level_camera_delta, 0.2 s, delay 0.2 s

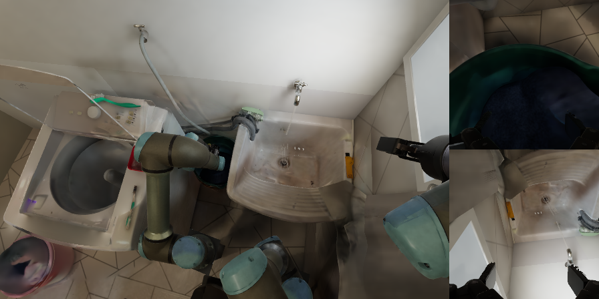R 338 488 186, 13 89 44, -94 -3 33, 87. L -179 1369 504, 36 93 -8, -34 6 -94, 87. Camera 1525, -9 92 39, 100 10 0

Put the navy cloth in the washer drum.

R500500500500500500501 L500577500500500500501
